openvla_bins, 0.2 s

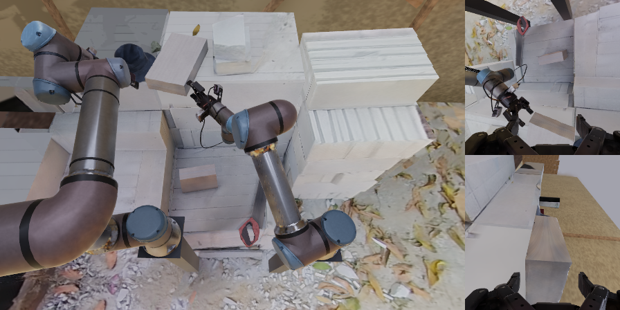R -204 -320 1193, -71 -63 32, -2 -43 -90, 87. L -375 -237 893, 34 17 92, -94 9 33, 88. Camera 1537, 2 -49 -87

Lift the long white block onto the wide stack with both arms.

122 122 131 128 128 128 255 124 126 135 124 136 126 255
